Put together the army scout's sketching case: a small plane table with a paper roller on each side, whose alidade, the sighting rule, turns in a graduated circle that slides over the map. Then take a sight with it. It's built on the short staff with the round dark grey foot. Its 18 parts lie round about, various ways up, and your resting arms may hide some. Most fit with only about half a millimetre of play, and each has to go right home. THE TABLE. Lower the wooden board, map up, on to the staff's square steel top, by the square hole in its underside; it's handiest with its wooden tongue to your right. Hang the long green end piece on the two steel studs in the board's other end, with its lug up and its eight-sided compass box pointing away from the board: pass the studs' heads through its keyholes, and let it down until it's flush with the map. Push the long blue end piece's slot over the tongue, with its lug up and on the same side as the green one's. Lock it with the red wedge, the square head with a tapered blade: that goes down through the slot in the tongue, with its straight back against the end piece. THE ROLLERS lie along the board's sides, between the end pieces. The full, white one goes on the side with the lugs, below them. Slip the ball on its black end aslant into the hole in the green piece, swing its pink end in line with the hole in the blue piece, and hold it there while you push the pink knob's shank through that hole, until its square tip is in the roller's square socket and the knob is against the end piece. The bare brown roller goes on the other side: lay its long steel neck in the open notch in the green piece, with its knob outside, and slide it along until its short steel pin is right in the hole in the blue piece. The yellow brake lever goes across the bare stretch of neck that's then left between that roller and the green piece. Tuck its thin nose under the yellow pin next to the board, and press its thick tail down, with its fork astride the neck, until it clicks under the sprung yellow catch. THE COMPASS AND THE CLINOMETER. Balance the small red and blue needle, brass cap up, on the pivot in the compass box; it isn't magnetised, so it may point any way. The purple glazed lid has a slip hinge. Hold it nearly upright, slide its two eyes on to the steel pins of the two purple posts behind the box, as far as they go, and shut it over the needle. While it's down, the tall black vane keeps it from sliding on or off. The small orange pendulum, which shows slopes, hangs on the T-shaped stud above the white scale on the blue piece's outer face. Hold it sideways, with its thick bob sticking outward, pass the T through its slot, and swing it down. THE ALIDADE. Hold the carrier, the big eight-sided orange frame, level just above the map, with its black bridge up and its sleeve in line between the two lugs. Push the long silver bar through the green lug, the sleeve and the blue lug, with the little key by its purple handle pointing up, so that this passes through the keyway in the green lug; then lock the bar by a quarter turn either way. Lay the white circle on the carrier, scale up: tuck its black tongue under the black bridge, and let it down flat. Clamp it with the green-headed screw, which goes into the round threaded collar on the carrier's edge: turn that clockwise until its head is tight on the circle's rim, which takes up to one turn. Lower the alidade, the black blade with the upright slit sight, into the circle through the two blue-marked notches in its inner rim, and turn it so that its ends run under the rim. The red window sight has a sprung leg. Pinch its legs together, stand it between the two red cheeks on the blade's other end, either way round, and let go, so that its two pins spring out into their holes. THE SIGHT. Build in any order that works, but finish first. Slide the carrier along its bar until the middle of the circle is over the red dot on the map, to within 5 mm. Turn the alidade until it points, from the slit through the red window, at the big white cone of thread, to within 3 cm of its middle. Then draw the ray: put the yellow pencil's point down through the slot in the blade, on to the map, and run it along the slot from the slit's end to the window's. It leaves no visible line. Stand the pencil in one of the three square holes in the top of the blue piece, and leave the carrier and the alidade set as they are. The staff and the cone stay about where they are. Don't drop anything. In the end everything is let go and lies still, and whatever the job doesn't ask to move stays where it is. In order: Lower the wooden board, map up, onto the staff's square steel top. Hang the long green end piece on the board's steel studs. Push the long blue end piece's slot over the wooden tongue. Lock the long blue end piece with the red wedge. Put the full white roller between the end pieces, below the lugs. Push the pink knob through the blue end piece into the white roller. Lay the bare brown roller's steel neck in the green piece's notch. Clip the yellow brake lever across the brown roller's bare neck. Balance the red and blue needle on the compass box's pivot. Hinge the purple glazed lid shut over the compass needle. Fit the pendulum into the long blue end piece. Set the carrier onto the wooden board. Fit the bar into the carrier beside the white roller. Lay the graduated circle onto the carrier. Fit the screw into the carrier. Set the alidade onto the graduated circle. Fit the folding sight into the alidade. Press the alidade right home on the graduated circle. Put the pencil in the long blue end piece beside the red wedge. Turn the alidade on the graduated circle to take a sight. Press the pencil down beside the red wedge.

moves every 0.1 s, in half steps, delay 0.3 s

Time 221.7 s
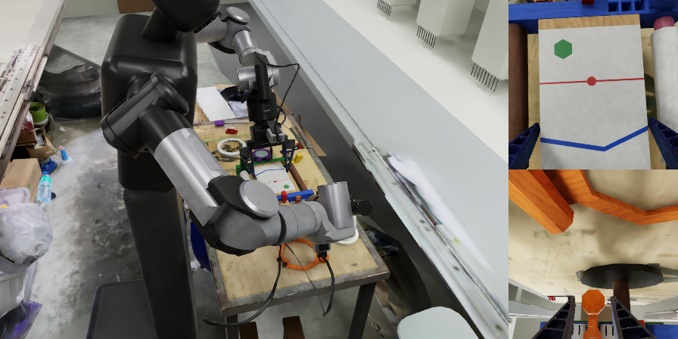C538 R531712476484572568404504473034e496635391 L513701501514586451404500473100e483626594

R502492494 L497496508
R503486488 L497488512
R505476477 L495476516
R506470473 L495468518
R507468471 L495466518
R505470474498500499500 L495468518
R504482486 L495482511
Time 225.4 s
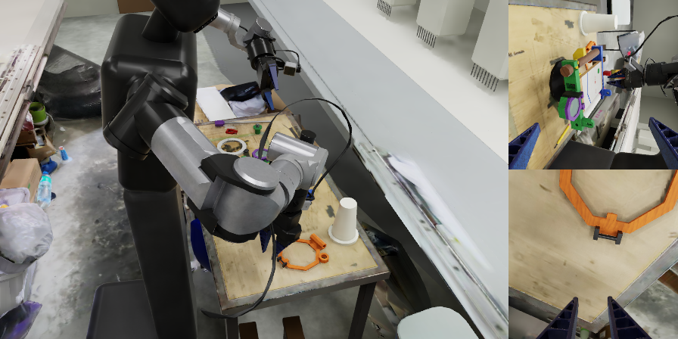C538 R509709431486599492581507441028e496620385 L518673562526538411510407463100e448614613

R510506488491434492500
R515506491491434492500
R514506493490432493500
R514506493490432493500 Le494514498
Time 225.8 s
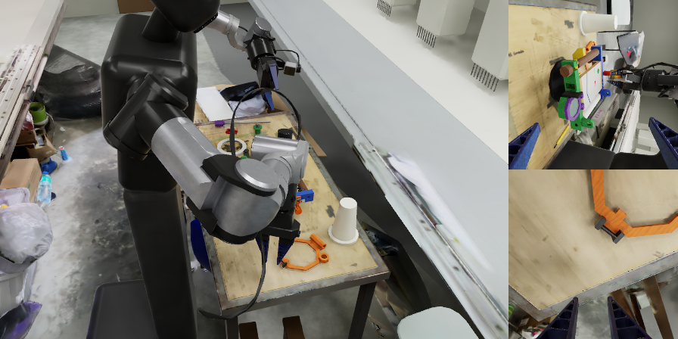C538 R512710427497599484598500481028e496620385 L518672562527537411510407464100e447616613

R513506499489434495500 Le493514500
R513506502489436495500
R513506509488434492500
R513506513487434491500
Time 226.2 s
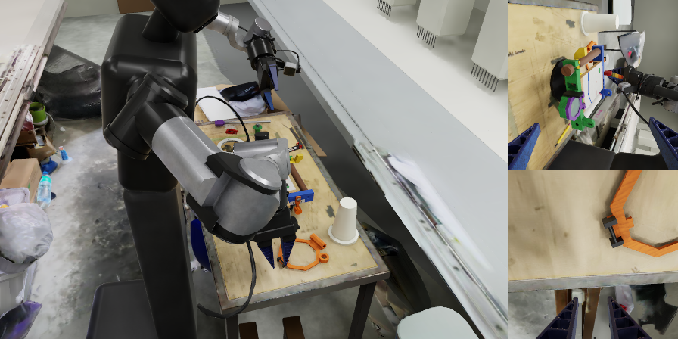C538 R516711426513597479595495532028e496620385 L518673563527538411510407464100e446617613

R510508521486436493500
R510508525487436491500
R509508527487438491500
R507508526486440493500
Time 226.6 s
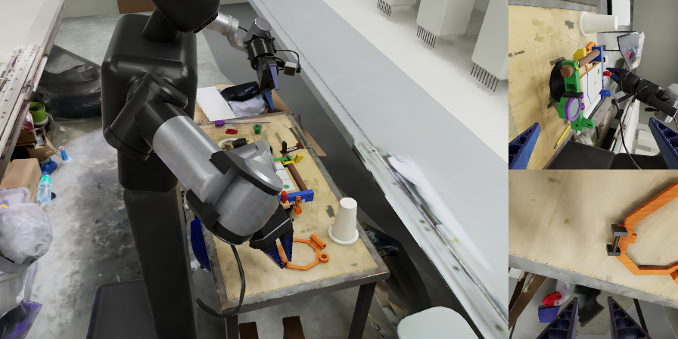C538 R520712428530593480567495574028e497621386 L518672563527537411510407464100e446618613

R507506522487452494500
R502506516492466495500 Le494512498
R501504510497482498500e508490505 Le494512498
R497502501e510490507
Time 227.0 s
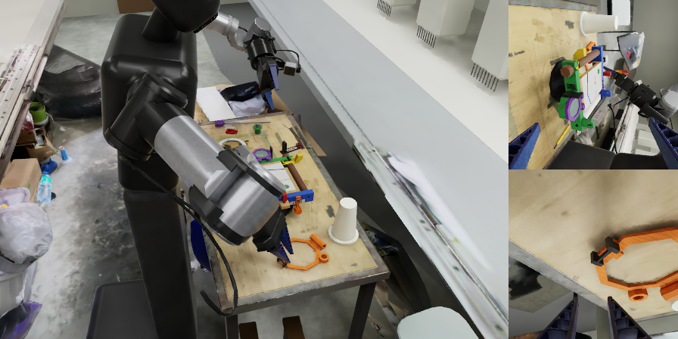C538 R524713434544589487525502597028e497622387 L518672563527537411510407464100e446618613

hold
hold
hold
R508520498
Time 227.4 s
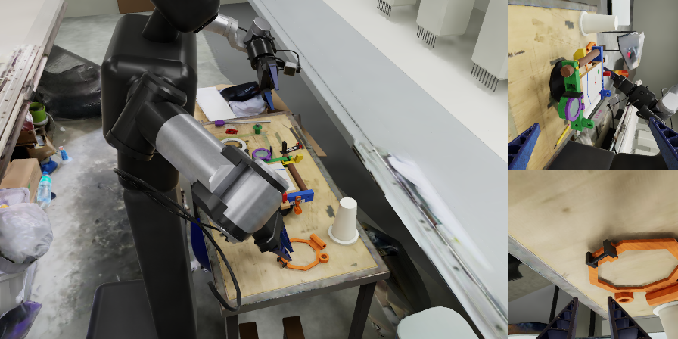C538 R524713435546588489517503599028e498621387 L518672563527537411510407464100e445619613

R519538496
R520540491
R515534491
R513528494
R510524495
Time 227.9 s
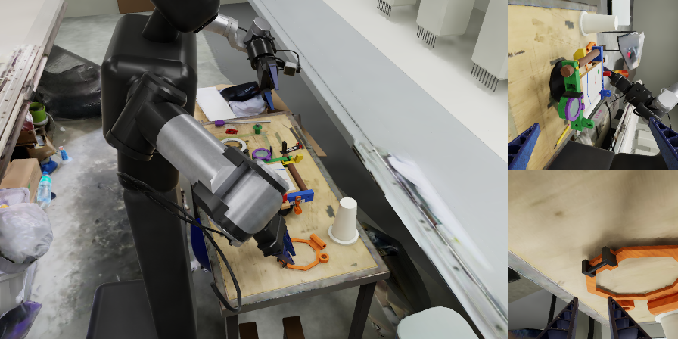C538 R526718435546588490517502599028e499623388 L518672563527537411510407464100e445619613

R505514496
R501506496e507496504
Re507496504
hold
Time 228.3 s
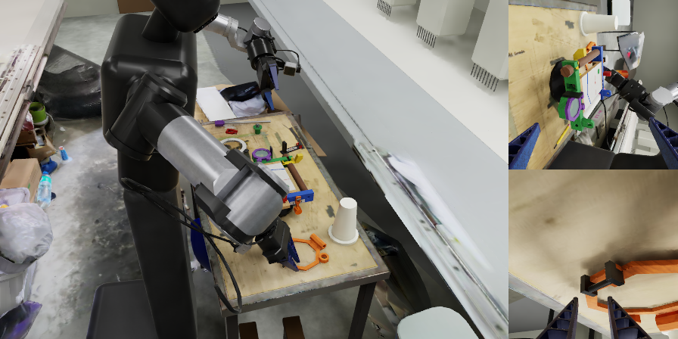C538 R529723434546588490517503599028e499624389 L518672563527537411510407464100e445619613

hold
hold
R502500501500500500472
R502500501500500500472
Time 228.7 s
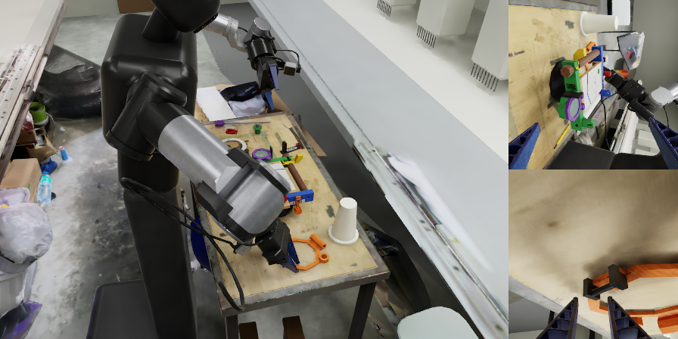C538 R529723434546588490517503599028e499624389 L518672563527537411510407464100e445619613

R500500500500500500486
R500500500500500500492
R500500500500500500492
R500500500500500500492
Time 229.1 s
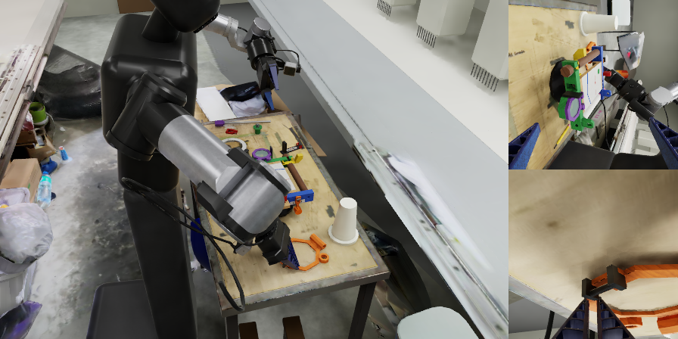C538 R529723434546588490517503599009e500623389 L518672563527537411510407464100e445619613

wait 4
R503468499
R503436499500504500492
R516414498508532498492
R522412493516556498491
R530412494517564497491
R530418494517566497491
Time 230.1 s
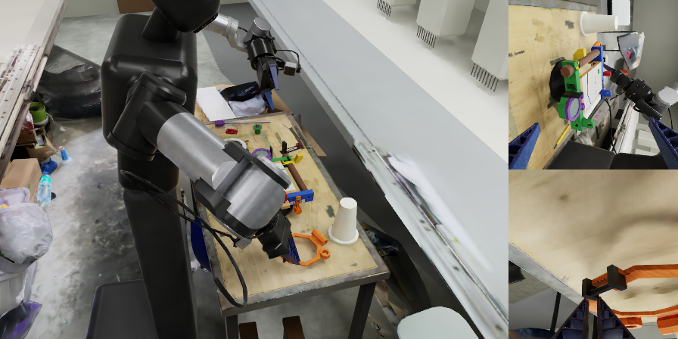C538 R529715433544589487523503597009e500619388 L518672563527537411510407464100e445619613

R532426499515568495491
R528434501515568495491
R520446513515568495491
R516454515515568495492
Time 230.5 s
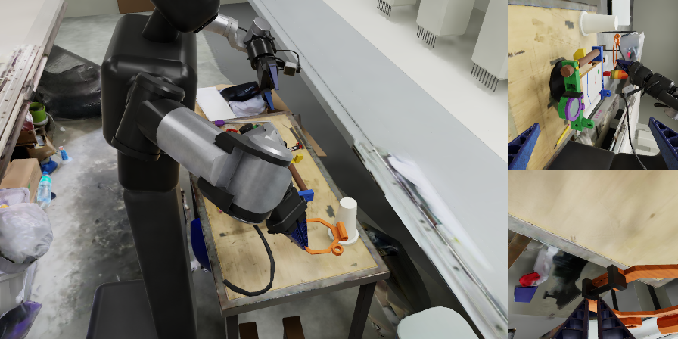C538 R533697430534591476572492569009e503611390 L518672563527537411510407464100e445619613

R511464524515568495492e526478536
R507468526513570494492e527476539
R506472530512568496492
R504474534513568499492
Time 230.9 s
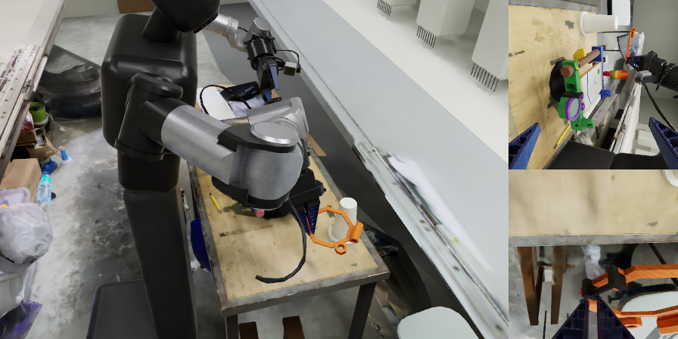C538 R534688433521594472596485523009e507608396 L518672563527537411510407464100e445619613

R500476543512568500492
R497478548512568500492e520478542
R493482558511568502492e520472546
R494482561508568503492
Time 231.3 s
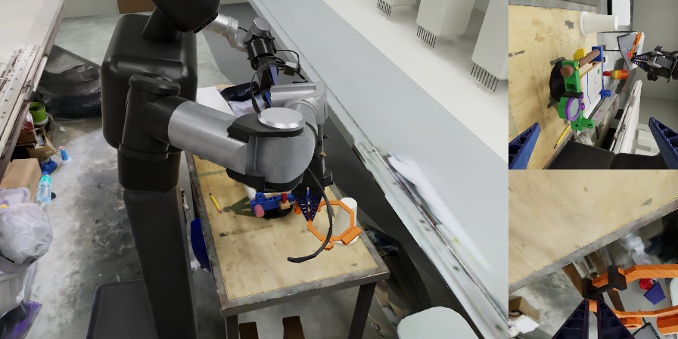C538 R534684439509596472596484477009e511606403 L518672563527537411510407464100e445619613

R488486569508568505492
R489486572509568508492
R489490576508566510492e513488542
R486494579508566510492e510486540
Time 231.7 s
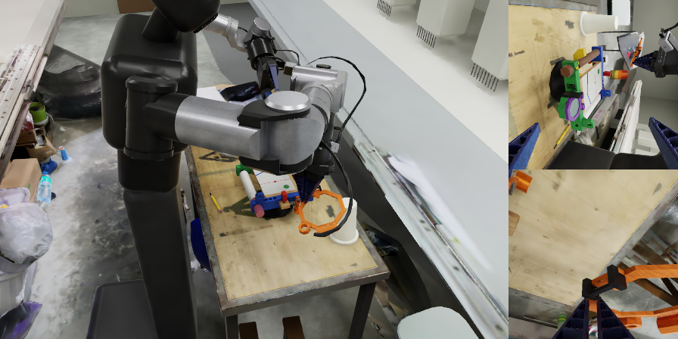C538 R531680452494597479572489431009e515603412 L518672563527537411510407464100e445619613

R488504581505564510492
R486510584505562515492
R484520590506562520492
R484526594506562523492
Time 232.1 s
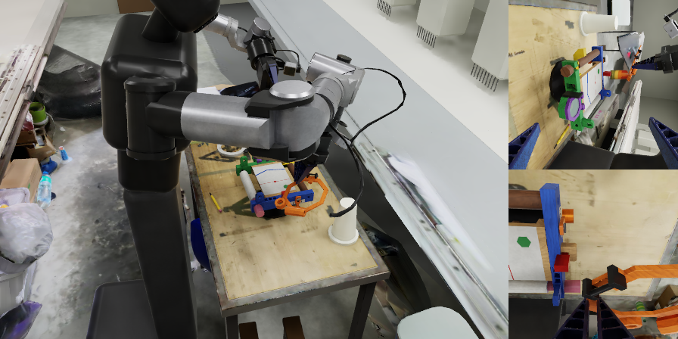C538 R527679468478597492529498404009e518603420 L518672563527537411510407464100e445619613

R483532596505560525492
R483534596505558525492
R486538579505548522492
R490540563503538517492
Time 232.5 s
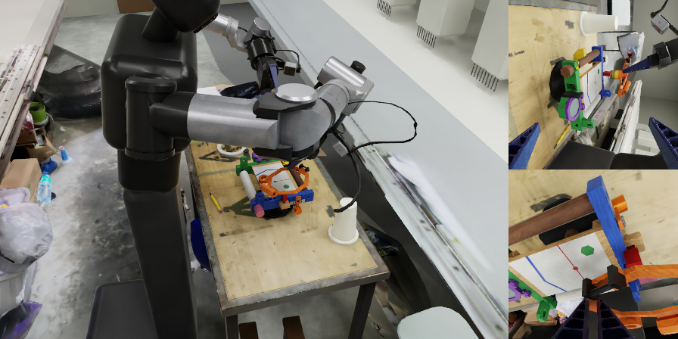C538 R524683488464593509483503401009e519609428 L518672563527537411510407464100e445619613

R494540532501522510492
R496540507501506503492
R500526500
R498510499
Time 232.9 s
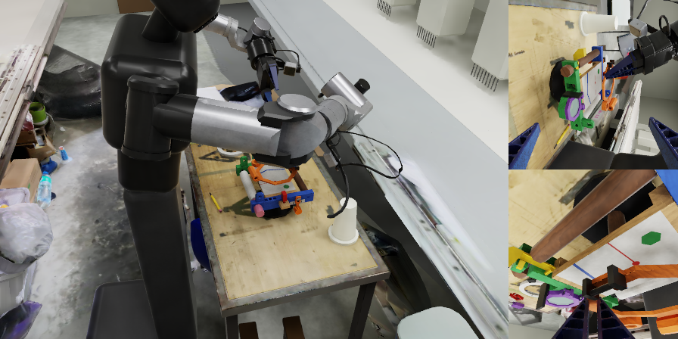C538 R521691504457587524453501412009e519617434 L518672563527537411510407464100e445619613

hold
hold
hold
R501508498
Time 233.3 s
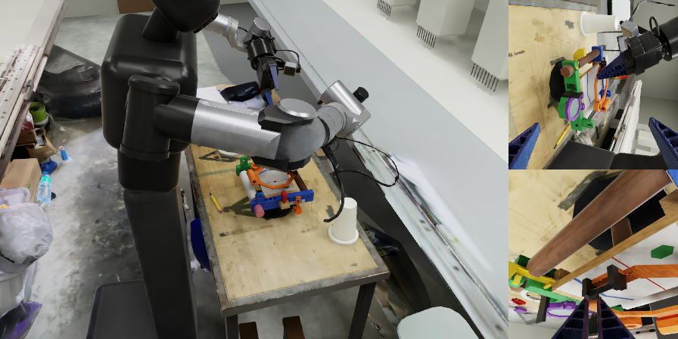C538 R521695504457587525451501413009e519620434 L518672563527537411510407464100e445619613

R501512498
R501512498
R501512498
R503514499499500502491
R501512498
R498506499
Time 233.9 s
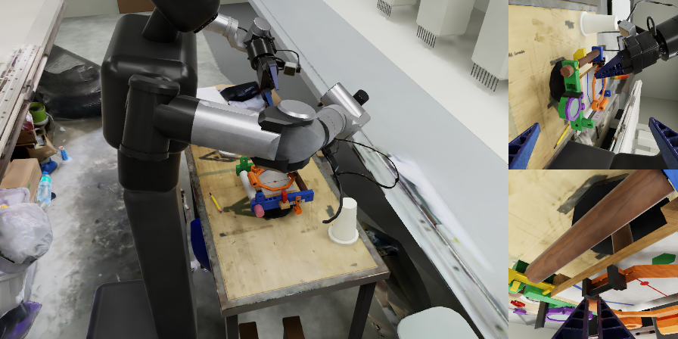C538 R521696504457587525451501413009e518621435 L518672563527537411510407464100e445619613

R498502499
hold
hold
L491502506492490516460
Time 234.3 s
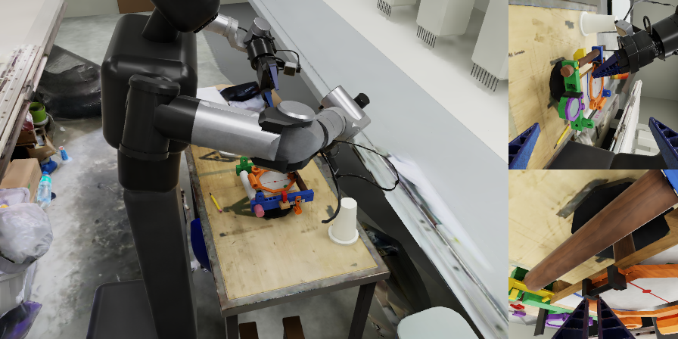C538 R521698504456586525451501413009e518622436 L518672563527537411510407464100e445619613

L482502512484482532460
L474508519477474547460
L471508522473470556479
L466510523473468559492
L469508523473468559500e457504500
